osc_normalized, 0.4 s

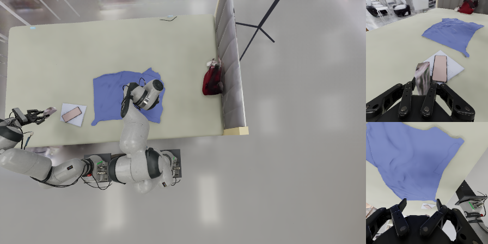R 478 -139 227, 1 57 -82, -100 0 -1, 89. L 436 651 116, 44 -54 -72, -79 -62 -1, 43. Camera 183 -469 1315, 10 0 -100, -6 -100 -1

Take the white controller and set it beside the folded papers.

[0.008, -0.003, -0.003, -0.001, -0.002, -0.008, -1.00, -0.006, 0.240, -0.270, -0.010, 0.000, 0.023, 0.94]
